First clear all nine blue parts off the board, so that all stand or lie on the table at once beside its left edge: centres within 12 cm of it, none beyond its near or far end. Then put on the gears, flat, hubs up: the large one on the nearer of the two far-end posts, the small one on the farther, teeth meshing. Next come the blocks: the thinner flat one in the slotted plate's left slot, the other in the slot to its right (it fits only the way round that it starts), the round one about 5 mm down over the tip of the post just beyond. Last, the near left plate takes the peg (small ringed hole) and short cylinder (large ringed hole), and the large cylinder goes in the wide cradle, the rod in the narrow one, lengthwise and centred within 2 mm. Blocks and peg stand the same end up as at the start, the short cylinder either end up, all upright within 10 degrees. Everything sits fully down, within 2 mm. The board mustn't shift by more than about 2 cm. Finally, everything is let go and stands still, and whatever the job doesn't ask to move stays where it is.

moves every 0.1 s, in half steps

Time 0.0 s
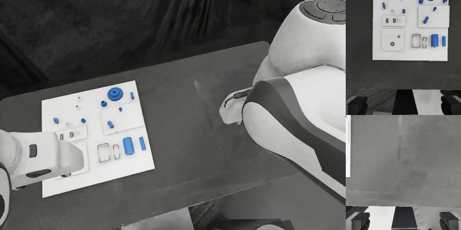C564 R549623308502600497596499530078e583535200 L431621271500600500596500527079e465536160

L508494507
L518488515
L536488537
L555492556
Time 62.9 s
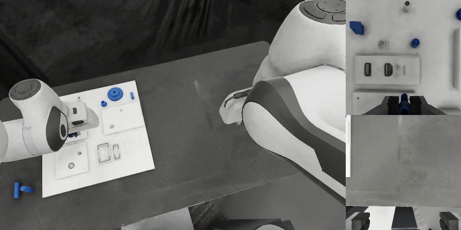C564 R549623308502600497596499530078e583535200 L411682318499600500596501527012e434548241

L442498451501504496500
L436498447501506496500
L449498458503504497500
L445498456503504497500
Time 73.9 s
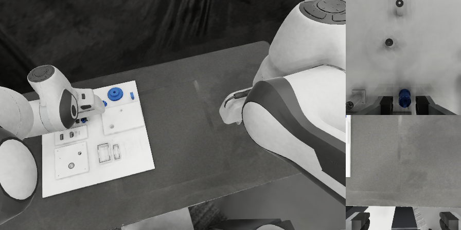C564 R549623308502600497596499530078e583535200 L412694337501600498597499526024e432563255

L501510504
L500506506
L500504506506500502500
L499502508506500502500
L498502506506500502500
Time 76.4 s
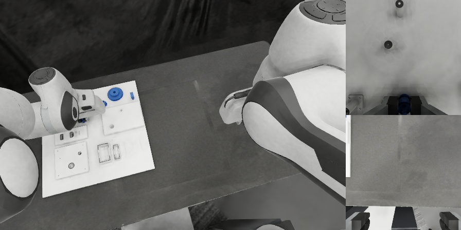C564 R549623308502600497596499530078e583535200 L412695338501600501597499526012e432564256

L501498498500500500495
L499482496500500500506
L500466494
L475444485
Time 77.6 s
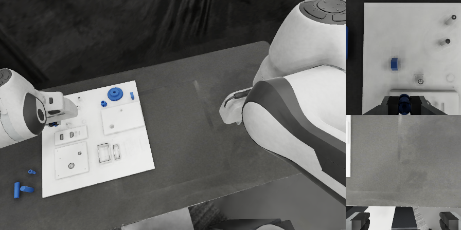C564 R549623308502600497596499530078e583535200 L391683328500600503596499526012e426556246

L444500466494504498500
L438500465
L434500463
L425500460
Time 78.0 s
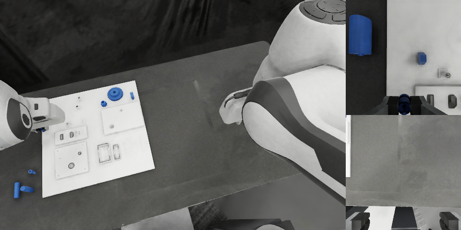C564 R549623308502600497596499530078e583535200 L381684323500600503597500526012e422556244

L441500468
L435504468
L432508469
L425512466
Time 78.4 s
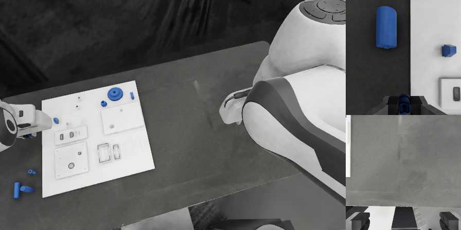C564 R549623308502600497596499530078e583535200 L372684317499600502597500526012e419556242

L420522467
L425530473
L434538482
L449536494
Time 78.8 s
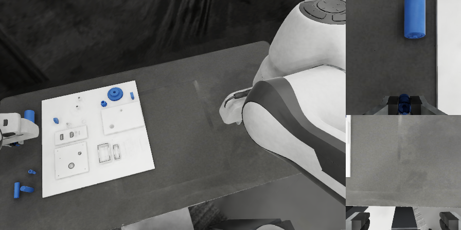C564 R549623308502600497596499530078e583535200 L362685311500600502597500526012e415557240

L463540502
L470540507
L473540510
L475538511
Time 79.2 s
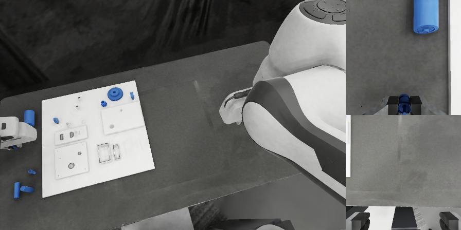C564 R549623308502600497596499530078e583535200 L360689310500600501597499526012e412559241

L473536510
L475530511
L479530512
L481530513
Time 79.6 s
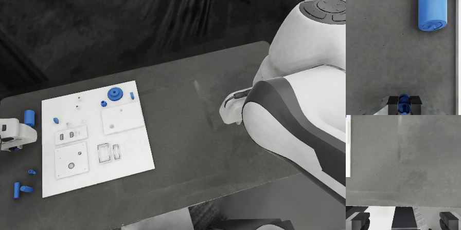C564 R549623308502600497596499530078e583535200 L359691309501600500597499526012e411561242

L483532513
L483528513
L483524513
L483520513
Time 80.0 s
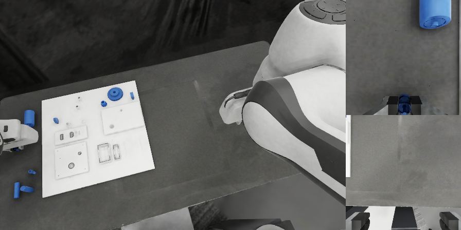C564 R549623308502600497596499530078e583535200 L359693309501600500597499526012e410562242

L481518513
L484516511
L489512509
L496508505
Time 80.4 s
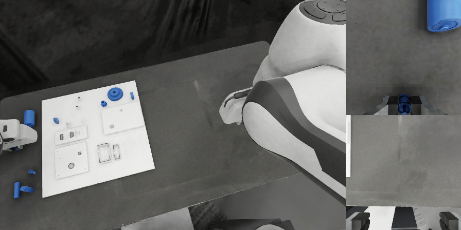C564 R549623308502600497596499530078e583535200 L356695311501600501597499525012e409565243

hold
L504498501
L503494499
L503494497
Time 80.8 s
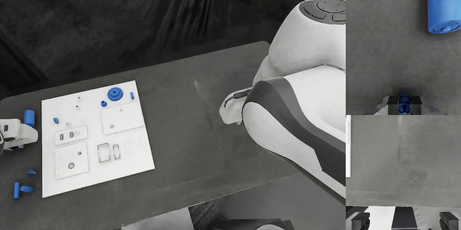C564 R549623308502600497596499530078e583535200 L356696311501600501597499525012e409565244

L501494496
L501496496
L503496497
L503496497
L503496497
L503496497
L503498497
L501504498
L503508499
L503512499
L503514499
L503514497
L503514497
L503514497
L501512496500498500514
L501512496500498500513
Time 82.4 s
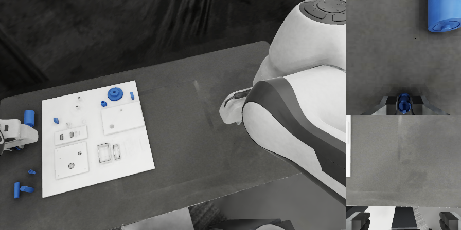C564 R549623308502600497596499530078e583535200 L356696311501600500597499525020e409566244

L501510498500498500510
L500508500
L499506502
L499502504
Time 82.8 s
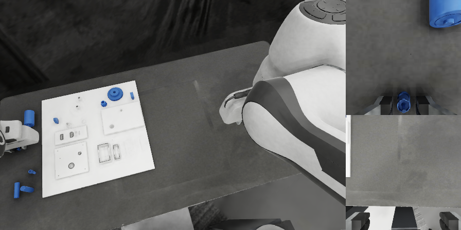C564 R549623308502600497596499530078e583535200 L357697310501600500597499525025e409566244

L499482502
L500462500
L507430504
L515400507
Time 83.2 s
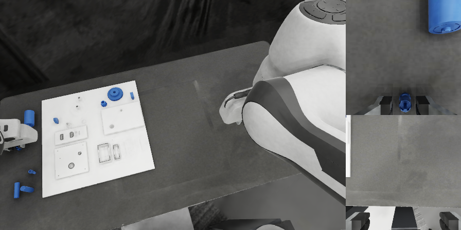C564 R549623308502600497596499530078e583535200 L356694312500600501597500525025e410565244

L544406515
L571422522
L592446527495498496500
L604468530495498496500
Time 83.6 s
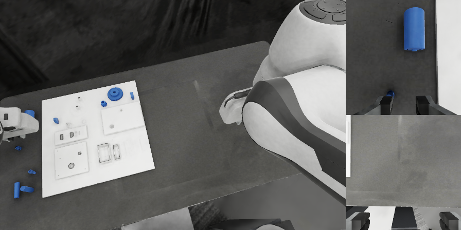C564 R549623308502600497596499530078e583535200 L363684317499600502597500525025e416559243

L604480530495498496500
L600486529495496496500
L569486515495496496500
L566486516
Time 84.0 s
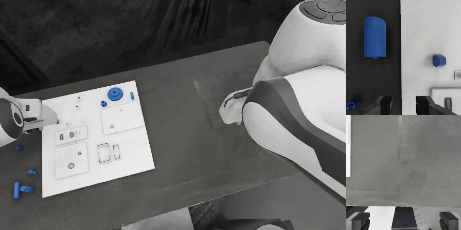C564 R549623308502600497596499530078e583535200 L377684324500600502597500525025e421558246

L568484517
L580484525
L566482516
L570482519
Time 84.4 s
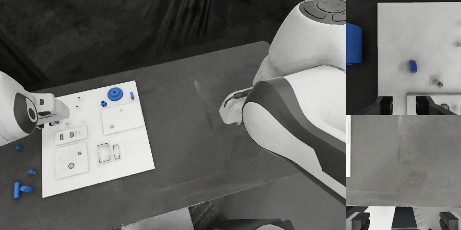C564 R549623308502600497596499530078e583535200 L386684329500600502597499525025e425557248

L571482520
L580482525
L562484516
L567484520
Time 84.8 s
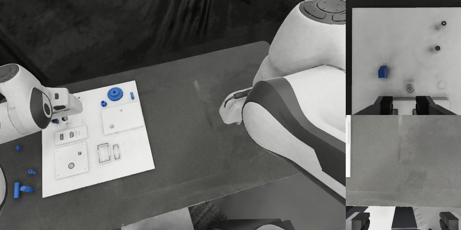C564 R549623308502600497596499530078e583535200 L397684334501600502597499525025e429557249

L568484523
L577484530
L558484523
L563484527496496501500
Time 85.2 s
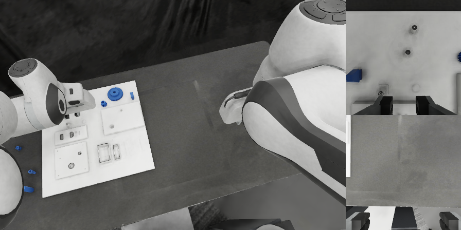C564 R549623308502600497596499530078e583535200 L407684338501600502597498526025e433557251

L563486532
L572486537
L556488529
L558492534
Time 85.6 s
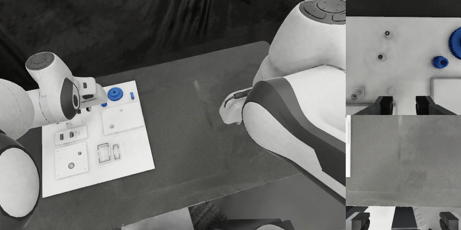C564 R549623308502600497596499530078e583535200 L418683342501600503596498527025e437558253

L561494537
L570498544
L554500535
L557500538
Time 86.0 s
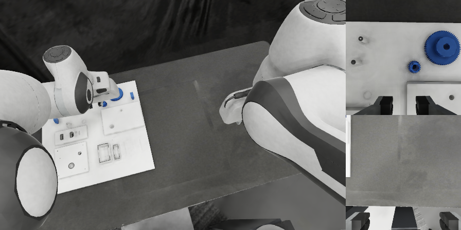C564 R549623308502600497596499530078e583535200 L428682347501600503596498527025e441559255

L561500539
L569498546495498503500
L553498537
L556498540495498503500
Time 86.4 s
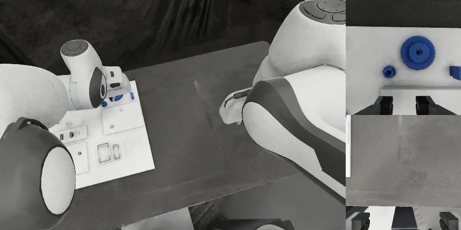C564 R549623308502600497596499530078e583535200 L438682352502600503596497527025e445561257

L560500541495498503500
L563500544495498503500
L566502547495498503500
L561504544495498503500
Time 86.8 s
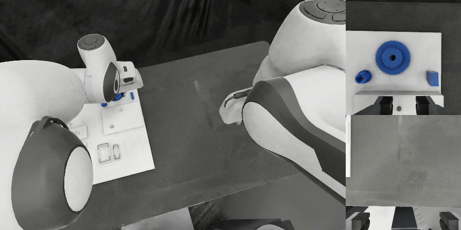C564 R549623308502600497596499530078e583535200 L448682358502600503596497528025e449564259

L550506540495498503500
L533506532495498503500
L521510526494498504500
L514510522494500504500
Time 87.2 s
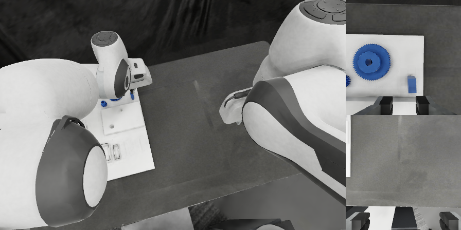C564 R549623308502600497596499530078e583535200 L455684361502600503596497528025e452567262

L511512518494500504500
L509510516495500503500
L509510516495498503500
L504504512495498503500
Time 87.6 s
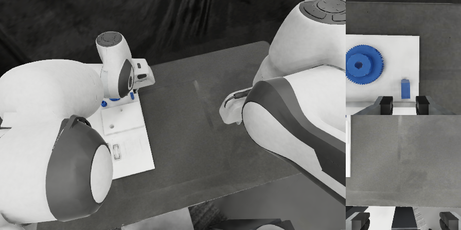C564 R549623308502600497596499530078e583535200 L457686363502600503596497528025e452569263

L503506511495498503500
L499508508495498503500
L499508508495498503500
L497504508495498503500
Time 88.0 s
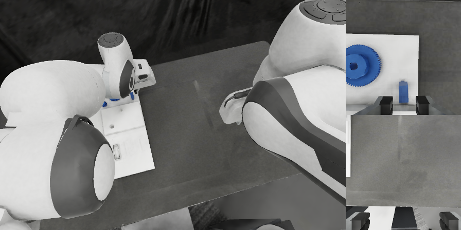C564 R549623308502600497596499530078e583535200 L458687363502600503596497528025e453570264

L497500508
L497498508
L497496508
L498496506
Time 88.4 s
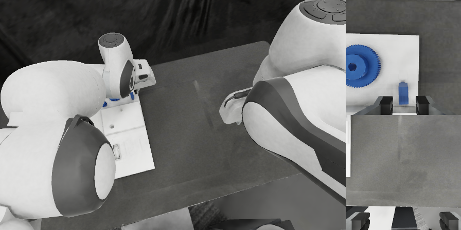C564 R549623308502600497596499530078e583535200 L458688363502600502596498528025e453571264

L498496506
L499498504
hold
hold
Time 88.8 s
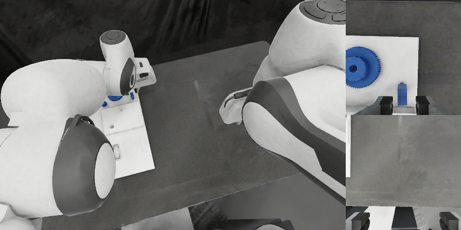C564 R549623308502600497596499530078e583535200 L458687364501600501596499529025e452572264

hold
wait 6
L499506502
L499514504499498502500
L499524504
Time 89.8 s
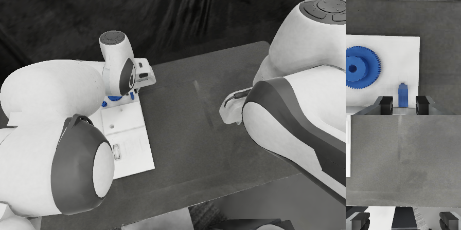C564 R549623308502600497596499530078e583535200 L457688364501600500596499529025e452572265

L499530504
L499530504
L498528506
L499520508
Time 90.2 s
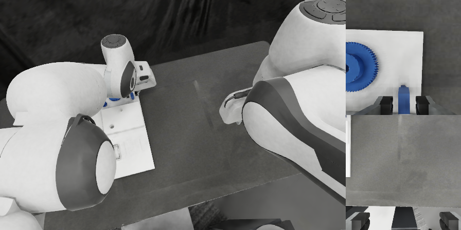C564 R549623308502600497596499530078e583535200 L457692363501600499596499529025e452574266

L499512508
L498504506
L499500504
L499500504504498501495
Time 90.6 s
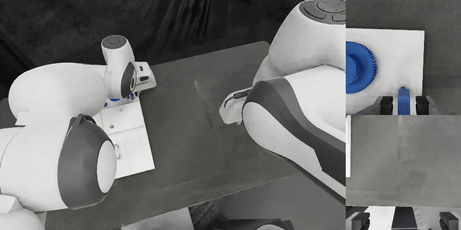C564 R549623308502600497596499530078e583535200 L457693363501600499596499529023e452575266

L499500504504498501495
L499500504504498501490
L499500504504498501492
L499500504504498501495
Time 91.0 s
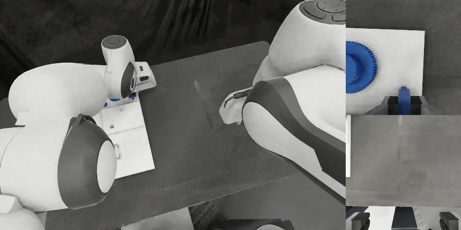C564 R549623308502600497596499530078e583535200 L457693364501600499595499530012e452575266

L499500504504500501494
L499500504504500501495
L499500502504500501495
L499482496502500501505
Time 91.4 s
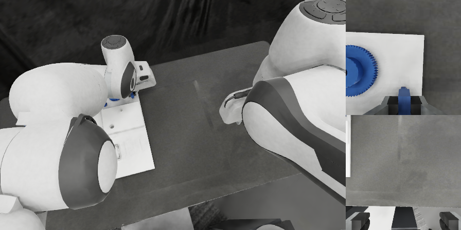C564 R549623308502600497596499530078e583535200 L457692365501600501595499530012e452575266

L497464491
L472440472
L448422455
L426428437
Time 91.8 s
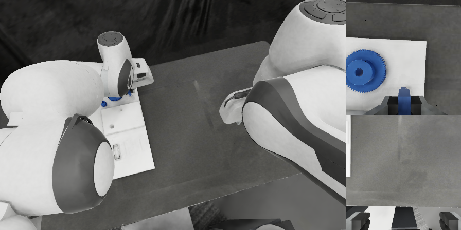C564 R549623308502600497596499530078e583535200 L454687364500600502595499531012e451571264

L413444427
L409460419497506497500
L434476432497508497500
L441486432497508497500
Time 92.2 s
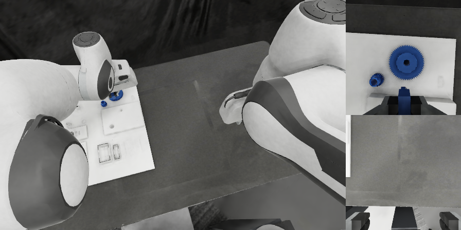C564 R549623308502600497596499530078e583535200 L440682357499600501595500532012e446564259

L443490432499508497500
L435490430499508496500
L446488440499508496500
L441486438499508496500
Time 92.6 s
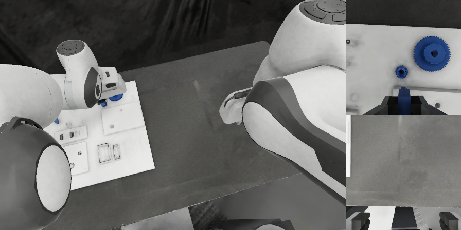C564 R549623308502600497596499530078e583535200 L431682350499600501595501531012e442560256

L437486437499506496500
L430486430499508496500
L444488439499506496500
L442488439501506496500
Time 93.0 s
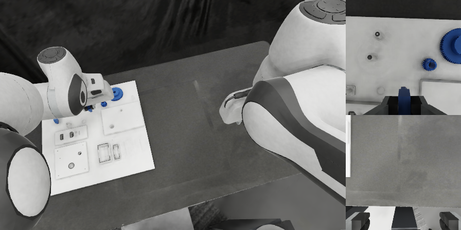C564 R549623308502600497596499530078e583535200 L420682343499600500595501531012e438558253

L441488438501506496500
L436488434501508496500
L448488442500508494500
L444488439500506494500
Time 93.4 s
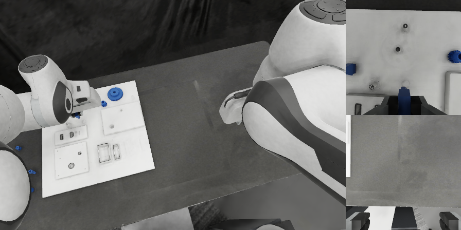C564 R549623308502600497596499530078e583535200 L410682337499600500595501530012e435556250

L442488439500506494500
L436488434502506494500
L449488445501506496500
L448490442501506496500
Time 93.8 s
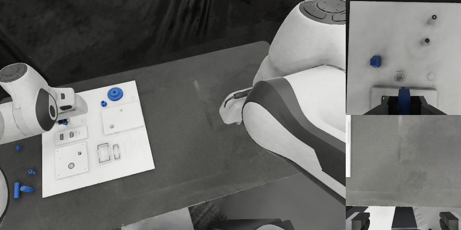C564 R549623308502600497596499530078e583535200 L400682330499600500596501529012e431554247

L446490442501506496500
L439490437501508496500
L451490446502506494500
L445494444502506494500
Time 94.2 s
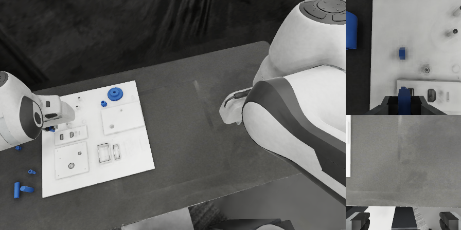C564 R549623308502600497596499530078e583535200 L390682323499600500596501529012e427553245

L443496443502506494500
L436500439501506496500
L454500449501506496500
L455508451501506496500
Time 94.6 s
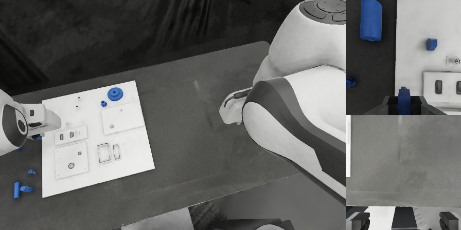C564 R549623308502600497596499530078e583535200 L380683317499600500596501528012e423553242

L464514456502506494500
L465518461502506494500
L471520467502506494500
L479526474501506496500
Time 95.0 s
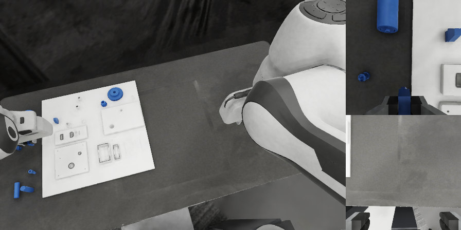C564 R549623308502600497596499530078e583535200 L374685312499600500596501528012e421554241

L487530481501506496500
L494532487501506496500
L495530490501506496500
L494526492501504496500
